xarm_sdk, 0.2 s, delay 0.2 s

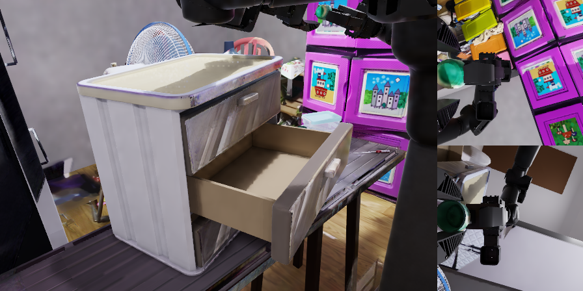R 359 -90 436, 8 98 17, 93 -13 34, 38. L 360 -79 442, -8 -98 -16, -36 -12 93, 61. Camera -162 733 457, 72 -57 -40, -64 -77 -7
right.set_servo_cartesian([359.0, -90.2, 435.9, 63.9, -67.9, -160.4])
right.set_gripper_position(344)
left.set_servo_cartesian([359.9, -78.6, 442.3, 99.9, -20.0, -8.3])
left.set_gripper_position(545)

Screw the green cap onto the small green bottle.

right.set_servo_cartesian([358.9, -90.2, 435.8, 64.0, -67.9, -160.5])
right.set_gripper_position(245)
left.set_servo_cartesian([358.9, -79.3, 440.5, 99.9, -20.0, -8.2])
left.set_gripper_position(253)
